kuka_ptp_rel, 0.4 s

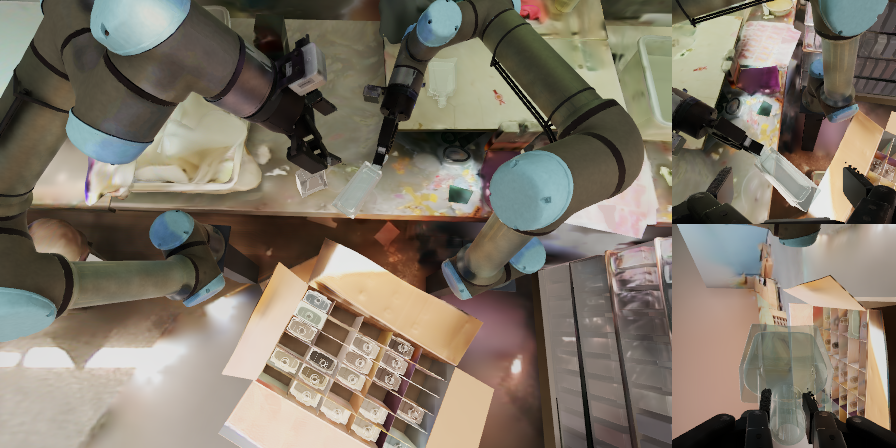R joints 115 -78 85 -29 -51 108, 159 -66 370, -92 26 -29, 26 -14 -95, 28. L joints 213 -68 -82 -87 80 -158, 72 34 602, 15 -56 -82, -98 -18 -5, 88. Camera -218 11 1063, 30 2 -96, 6 -100 0

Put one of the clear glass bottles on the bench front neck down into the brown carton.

R: PTP_REL {A1 -4.11, A2 -1.72, A3 6.77, A4 10.70, A5 6.88, A6 -14.14}
R: GRIP(0.3)
